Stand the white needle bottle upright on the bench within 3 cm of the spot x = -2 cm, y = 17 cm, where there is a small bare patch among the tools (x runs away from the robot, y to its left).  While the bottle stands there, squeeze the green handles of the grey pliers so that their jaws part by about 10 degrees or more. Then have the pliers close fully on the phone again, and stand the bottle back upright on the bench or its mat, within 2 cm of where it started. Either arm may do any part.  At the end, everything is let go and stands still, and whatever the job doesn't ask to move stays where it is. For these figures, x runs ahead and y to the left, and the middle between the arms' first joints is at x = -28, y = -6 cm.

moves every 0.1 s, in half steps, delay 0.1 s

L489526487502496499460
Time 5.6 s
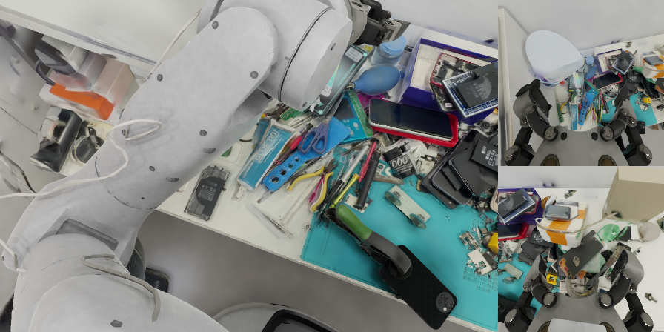C571 R643643285523561576595501470121e600633170 L535606340545560566583498445121e451615266

L482550476504492498460
L476570465502492499460e451502426
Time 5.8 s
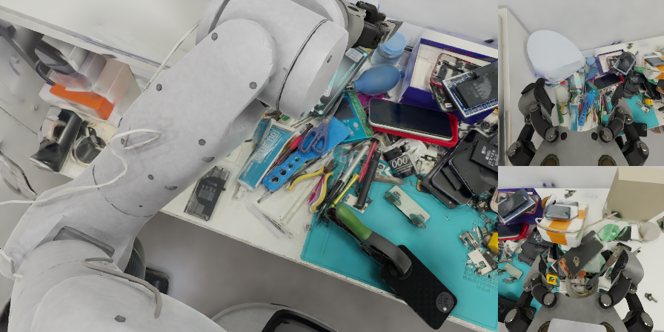C571 R643643285523561576595501470121e600633170 L534608339544559568584498446100e450615263

L485548474502494499466e460492455
L483550475501494502478
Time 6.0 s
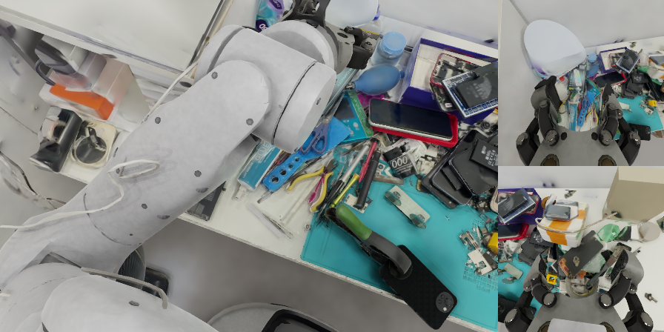C571 R643643285523561576595501470121e600633170 L532614336543558570586498449072e446615256

L480554472504494500490
L476570463502492499500
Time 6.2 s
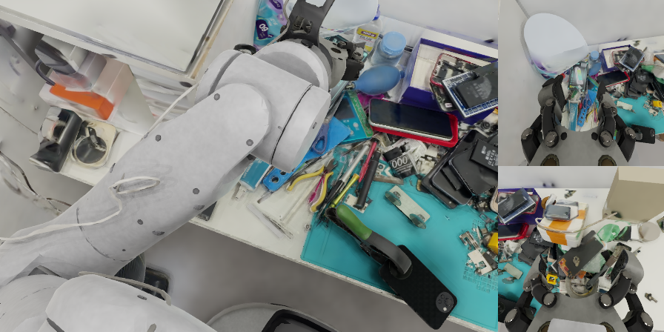C571 R643643285523561576595501470121e600633170 L529619334541555573587499451057e442615249

L484550472
L483546470500496500500
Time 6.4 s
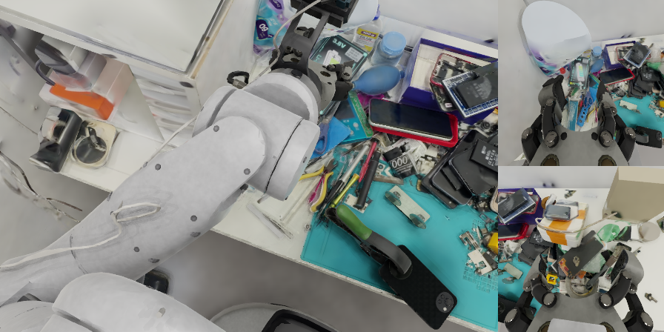C571 R643643285523561576595501470121e600633170 L528624332539555573588499453057e440615244

L474546468504492500500
L467564458502490499500
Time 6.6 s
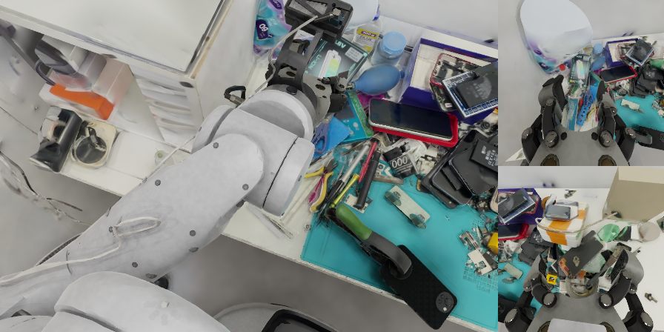C571 R643643285523561576595501470121e600633170 L526627329538554575589500455057e439614238

L481544469
L475540466498496501500
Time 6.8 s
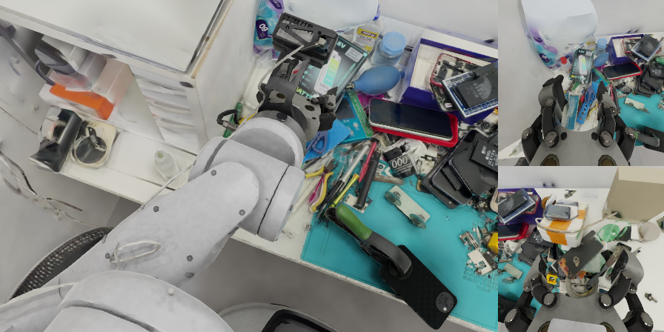C571 R643643285523561576595501470121e600633170 L523633326536553577590500457057e437612231

L465540464503494501500
L458552454502492499500
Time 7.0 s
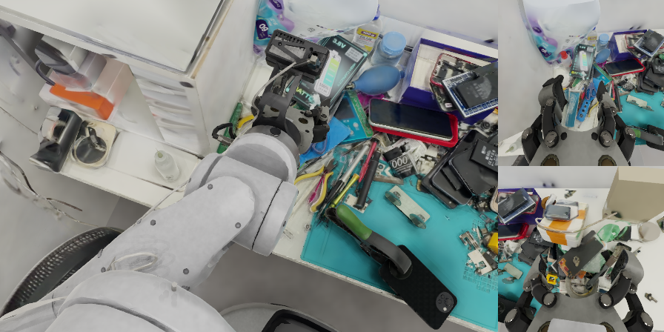C571 R643643285523561576595501470121e600633170 L520637322535551578591500459057e435610224

L471536467
L467534465498496501500
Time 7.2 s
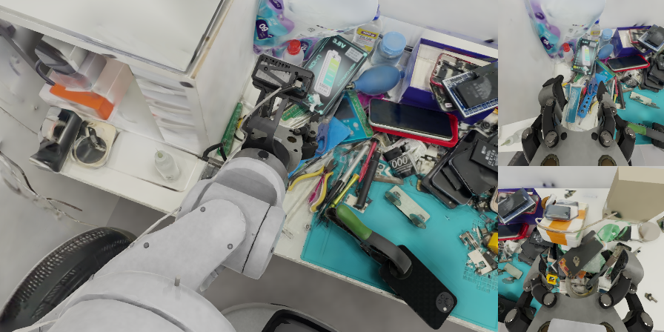C571 R643643285523561576595501470121e600633170 L517640319534551579592500461057e434607219

L460530459503494501500
L453542447500494500500
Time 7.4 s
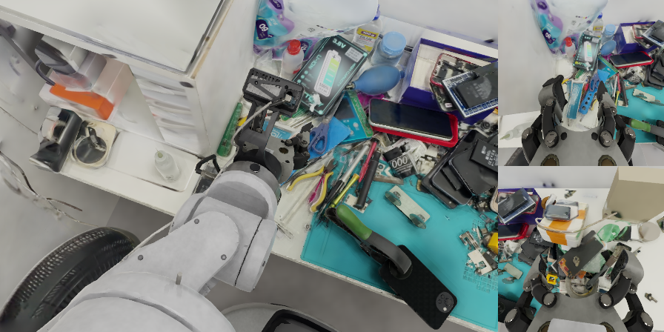C571 R643643285523561576595501470121e600633170 L514642316533549581593500462057e432604215

L467532465
L464528466498496501500
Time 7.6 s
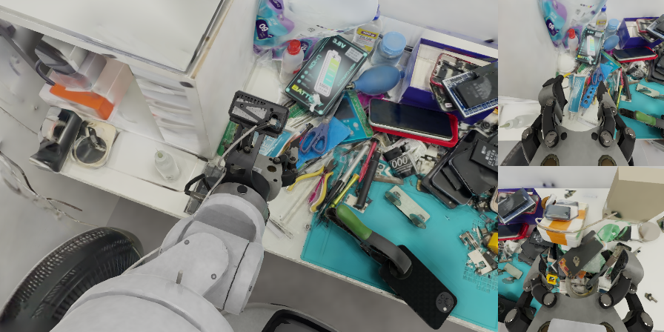C571 R643643285523561576595501470121e600633170 L509647311531550581593500464057e431599208

L456524459503494501500
L445536446501494502500
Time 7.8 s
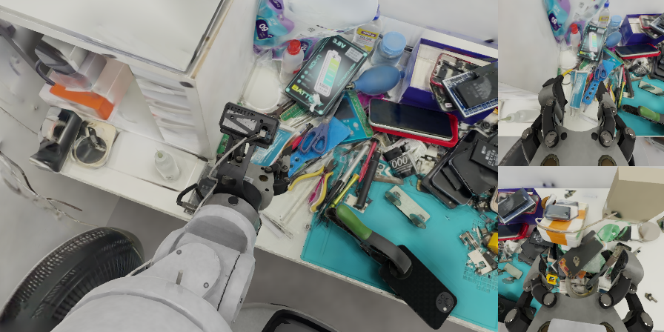C571 R643643285523561576595501470121e600633170 L507647309530548582594500465057e431596205

L465526464
L462524467498496501500
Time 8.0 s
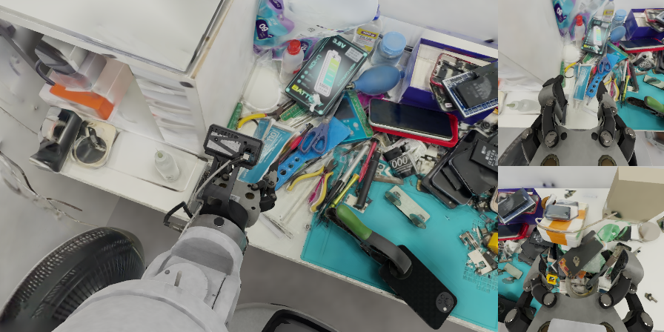C571 R643643285523561576595501470121e600633170 L502650304529547583594501467057e430591200

L452522465
L440532453498494501500
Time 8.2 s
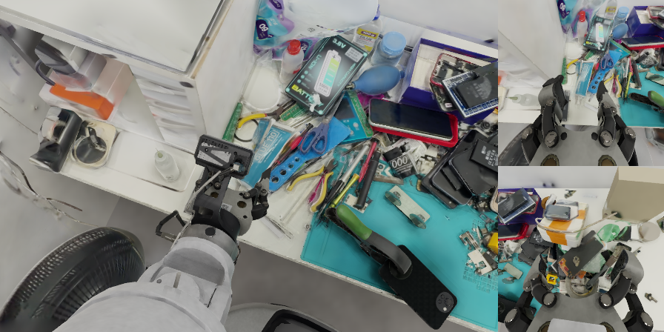C571 R643643285523561576595501470121e600633170 L499651301529547584595500468057e430587198

L458522469
L455522475500496500500
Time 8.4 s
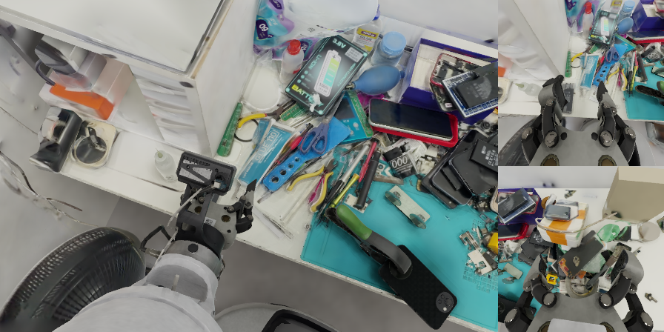C571 R643643285523561576595501470121e600633170 L494654297527547584595500469057e430583194

L443520479
L427528473501496502500
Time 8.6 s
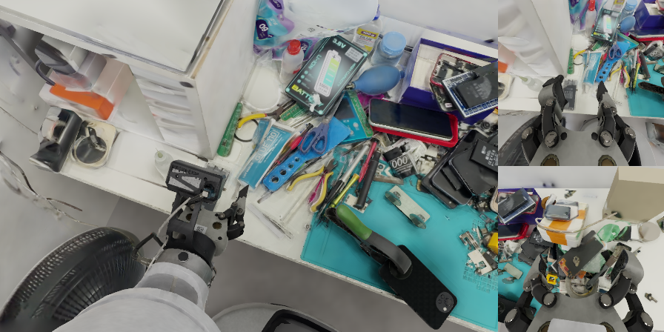C571 R643643285523561576595501470121e600633170 L490655296527546585595499470057e430580193

L452518483
L450516493499496503500
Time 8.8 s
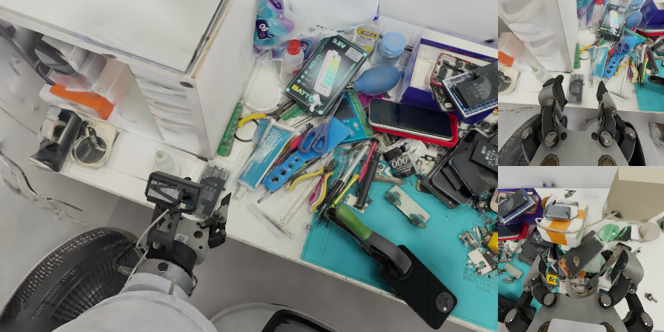C571 R643643285523561576595501470121e600633170 L483658293526545585596500471057e430577191

L439514503
L428518503501496502500
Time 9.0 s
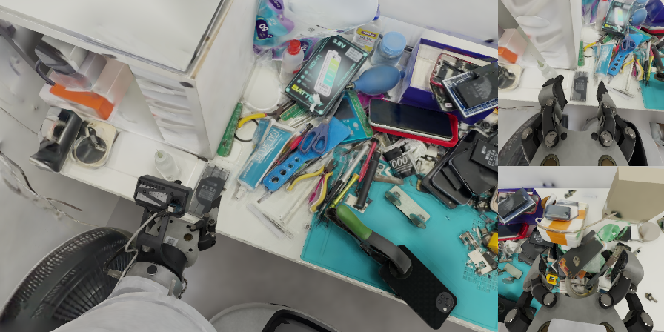C571 R643643285523561576595501470121e600633170 L479659293525545586596500472057e430576191

L448512503e505496491
L460508504
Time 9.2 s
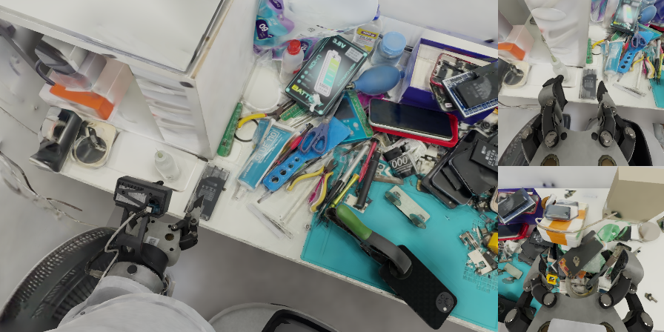C571 R643643285523561576595501470121e600633170 L472660294524545586596500473057e430575191

L461508506
L461508506
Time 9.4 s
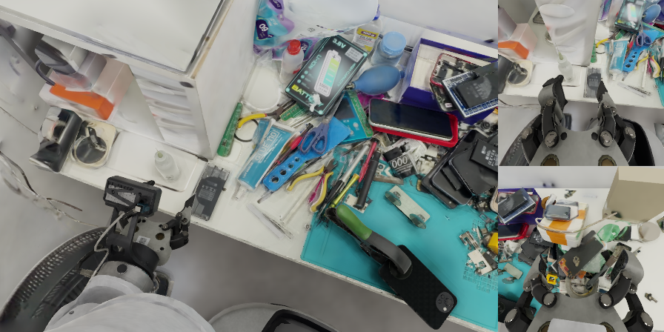C571 R643643285523561576595501470121e600633170 L468661294524545586596500474057e430574190

L469506504501498502500
L475504503e509506491
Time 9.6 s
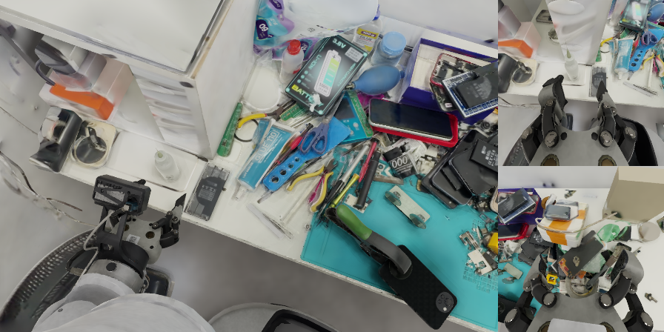C571 R643643285523561576595501470121e600633170 L465662295523545586596500474057e430574190

L481504502e511506490
L482502504
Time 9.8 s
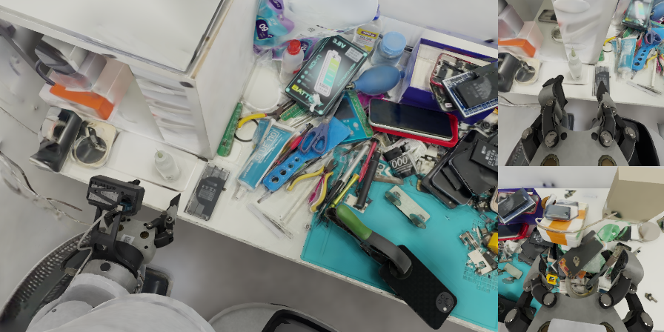C571 R643643285523561576595501470121e600633170 L463662295523545586597501474057e430574190

L487502504
L487502504
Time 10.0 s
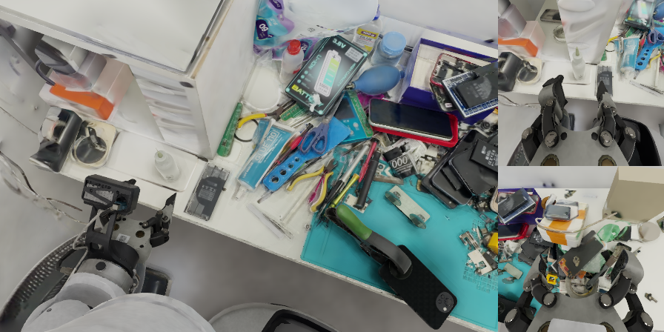C571 R643643285523561576595501470121e600633170 L462663295523545586597501474057e431575190

L487502504
L489500505e510508493
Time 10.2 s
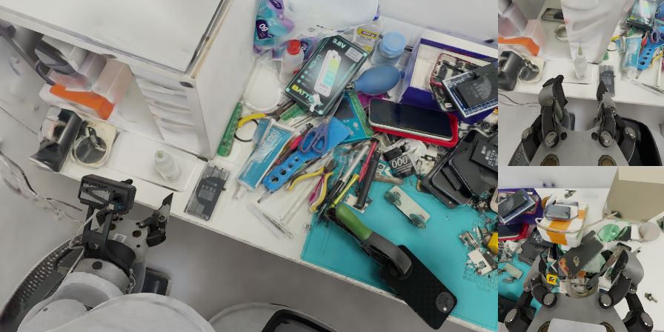C571 R643643285523561576595501470121e600633170 L460663295522545586597501474057e431575190

L495500503e511510490
L496500502
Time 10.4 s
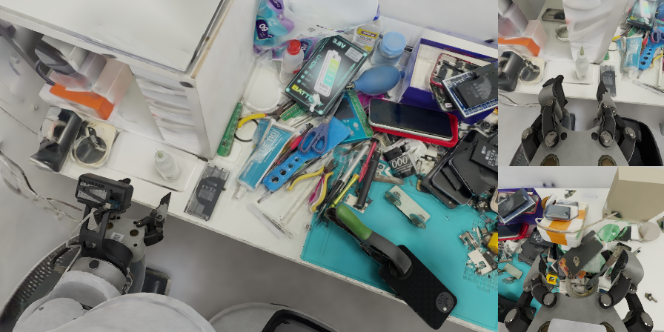C571 R643643285523561576595501470121e600633170 L459663296523545586597501474057e431575189

hold
hold
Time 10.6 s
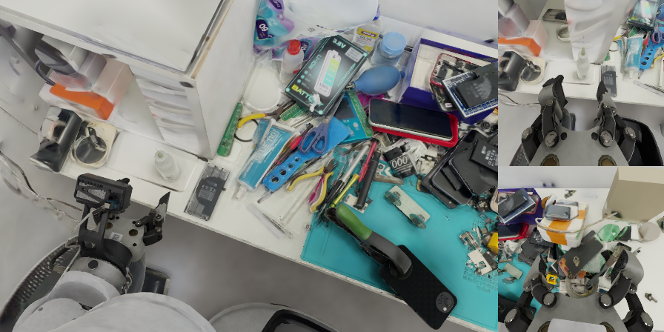C571 R643643285523561576595501470121e600633170 L459663296523545587597501474057e432576189

hold
L510514526
L520526550
L519516544
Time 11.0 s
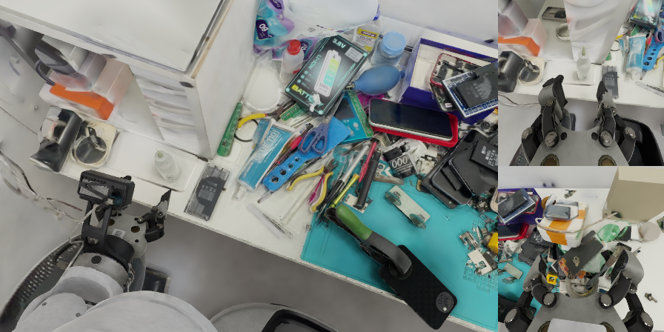C571 R643643285523561576595501470121e600633170 L460665299522545586597501475057e432578190

L517518545
L517528554
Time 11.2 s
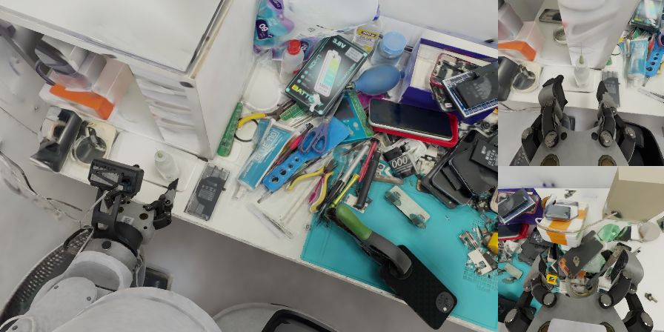C571 R643643285523561576595501470121e600633170 L462668304522545586597501474057e431585194

L515516541
L509510529
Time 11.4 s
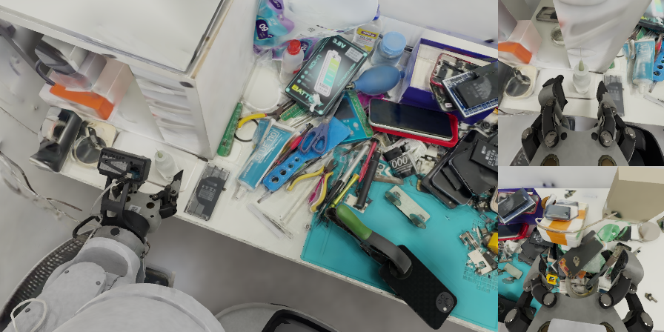C571 R643643285523561576595501470121e600633170 L464669309523545587597501474057e431588196

L505514524
L505508520502498499460
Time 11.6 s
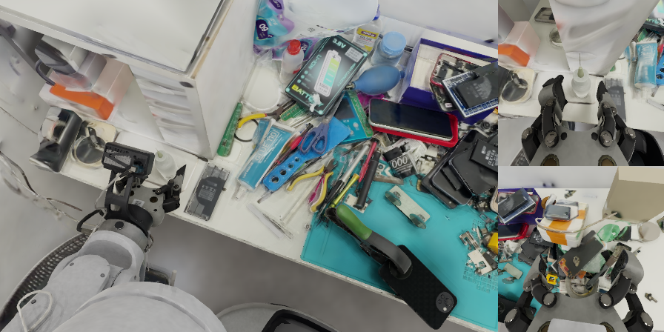C571 R643643285523561576595501470121e600633170 L464670310523545586597501474057e431590198

L503502507502498499460
L502502499500500500460
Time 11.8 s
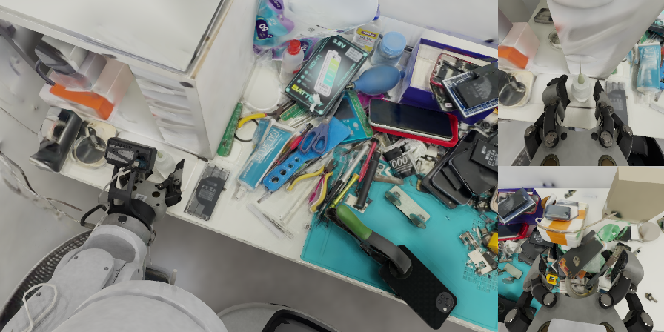C571 R643643285523561576595501470121e600633170 L465671312522544587597501475040e431592199

L500500500500500500466
L500500500500500500466
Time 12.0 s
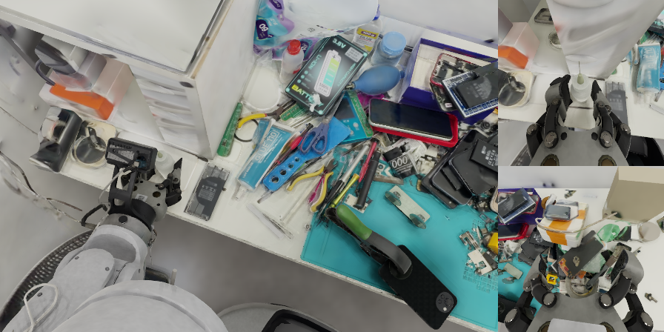C571 R643643285523561576595501470121e600633170 L465671312522544587597501475035e432592199

L500500500500500500466
L500488500
L500474500
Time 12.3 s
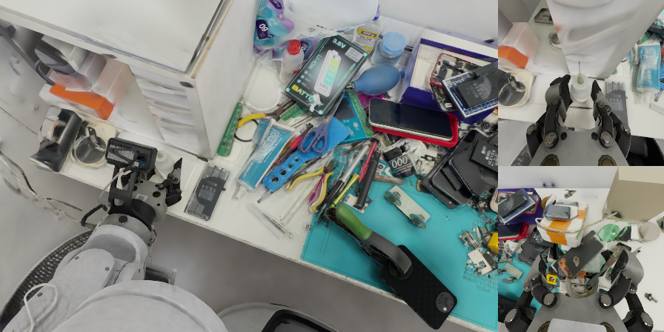C571 R643643285523561576595501470121e600633170 L465671312522544587597501475035e431591199

L502446495
L504428489
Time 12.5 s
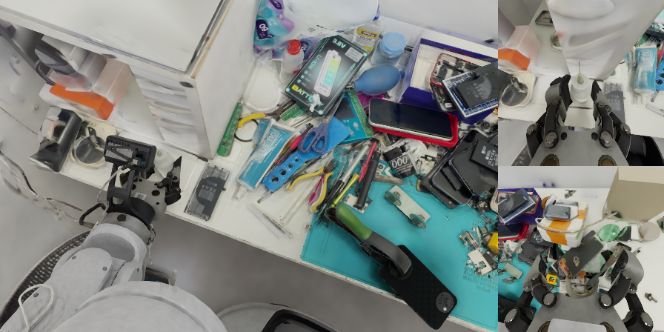C571 R643643285523561576595501470121e600633170 L465668312522544587597501475035e431589198

L503450492
L498484496
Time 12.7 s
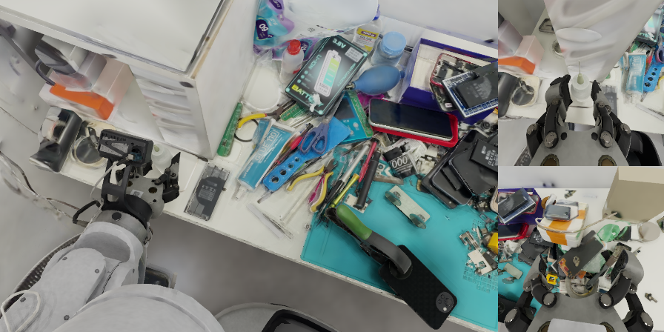C571 R643643285523561576595501470121e600633170 L465661311522544587597501475035e430586196

hold
hold
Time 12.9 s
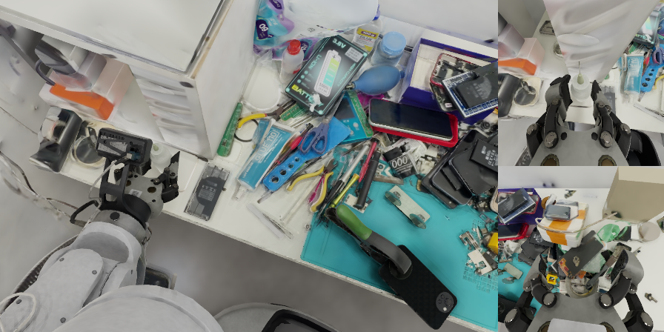C571 R643643285523561576595501470121e600633170 L465660311522544587597501475035e430584195

hold
L526496485500512500490
L552492470500524500490
L551492471499522498490
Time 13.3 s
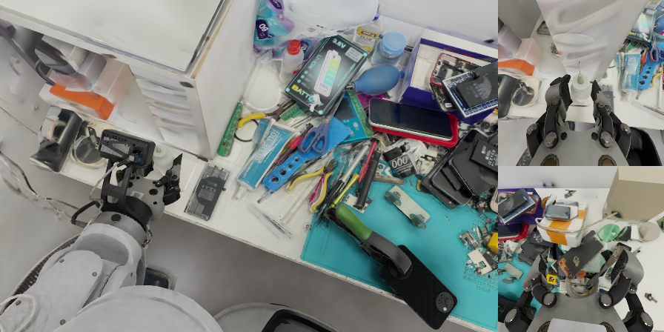C571 R643643285523561576595501470121e600633170 L468660309527544586595501470035e429583196

L550494474499522498490
L561492471500528500490
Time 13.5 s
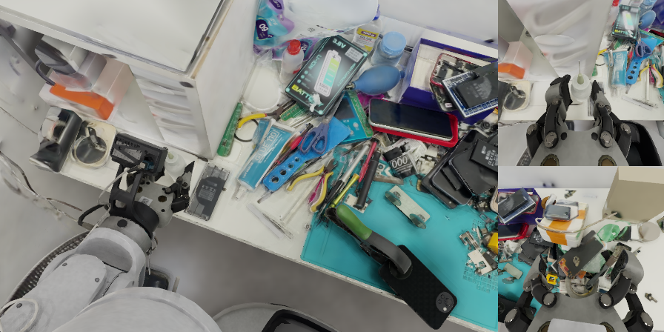C571 R643643285523561576595501470121e600633170 L473659307533544583593500462035e428581196

L554492474500522500490
L555494476500520500490
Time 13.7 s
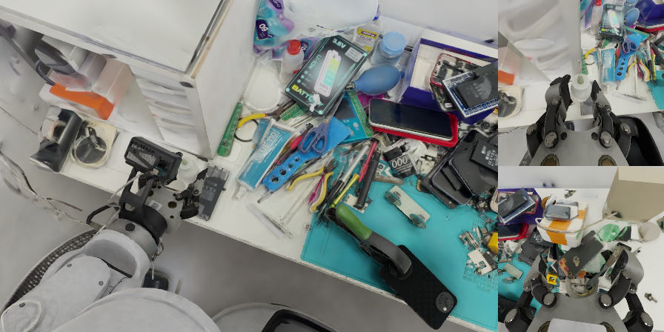C571 R643643285523561576595501470121e600633170 L479658304541545580589501454035e427580197

L567496477500524500490
L567496479499524498490
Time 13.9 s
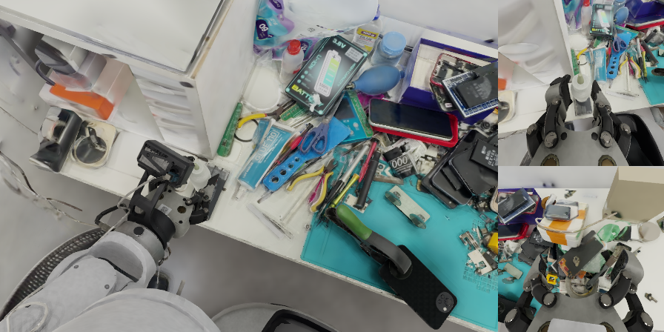C571 R643643285523561576595501470121e600633170 L484658301546545577585501448035e425579199

L568496485501522497490
L574498487502524499490
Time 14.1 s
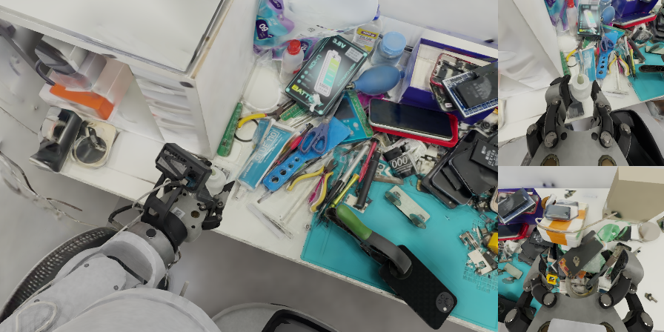C571 R643643285523561576595501470121e600633170 L491658299552545573581501441035e424580201

L574498487502522499490
L573498490501522497490e501528524
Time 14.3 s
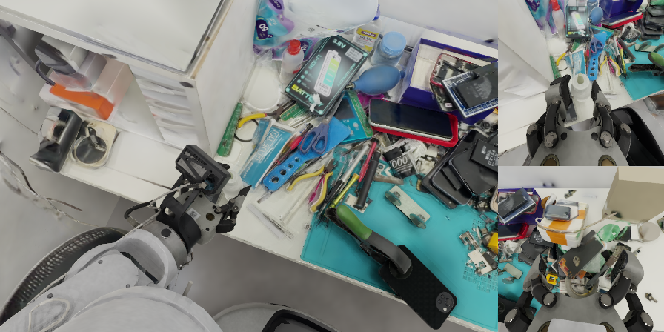C571 R643643285523561576595501470121e600633170 L500658298559545567575501434035e424582204

L577500490499522498490
L571500495500520500490
